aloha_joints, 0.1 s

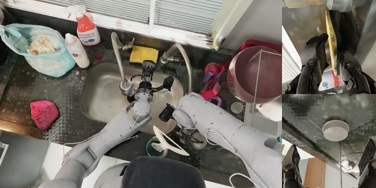R joints -130 83 126 -103 41 -6 62, 330 -133 86, -15 -21 -97, 90 -43 -4, 103. L joints -121 84 132 -76 153 -7 -42, 608 104 28, 98 8 -20, -20 0 -98, 13. Camera 187 44 1094, 24 6 -97, 23 -97 0
[-2.111, 1.462, 2.296, -1.327, 2.676, -0.121, -0.737, 0.11, -2.267, 1.453, 2.193, -1.799, 0.714, -0.103, 1.083, 0.85]

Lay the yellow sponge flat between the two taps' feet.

[-2.118, 1.461, 2.301, -1.322, 2.674, -0.121, -0.735, 0.00, -2.278, 1.468, 2.182, -1.831, 0.629, -0.120, 1.086, 0.86]
